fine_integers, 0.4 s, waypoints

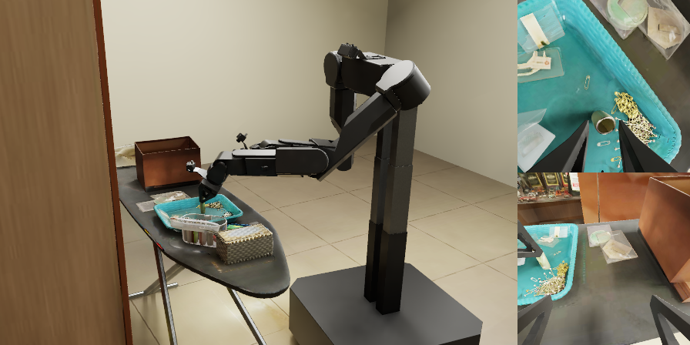R 449 -239 107, 93 -2 -36, -3 -100 -2, 99. L 586 -95 64, 32 -41 -85, -55 -81 18, 30. Camera 1033 1686 823, -32 -88 -34, -94 34 0
44865,-23877,10701,25878,-544,17798,9908,58611,-9523,6355,26478,-7421,6212,2997

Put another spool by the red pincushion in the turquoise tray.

44864,-23877,10701,25878,-544,17798,9907,58463,-9187,8234,26447,-7565,6317,3107
